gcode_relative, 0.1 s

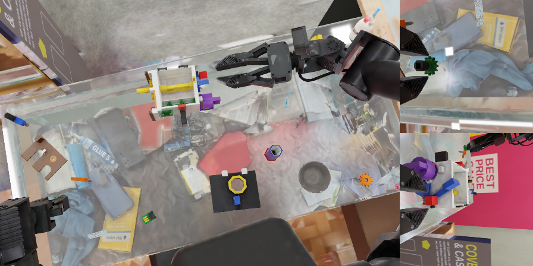R 471 -105 73, 13 96 -25, 99 -14 -1, 24. L 273 343 32, 26 -3 -97, 10 100 0, 31. Camera 167 23 961, 20 -5 -98, -24 -97 0

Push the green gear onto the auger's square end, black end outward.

T1 G91 G1 X0.0 Y0.0 Z0.0 A0.0 B0.0 C0.0 S23.7
T2 G91 G1 X0.5 Y-0.5 Z0.2 A0.0 B0.0 C0.0 S32.1
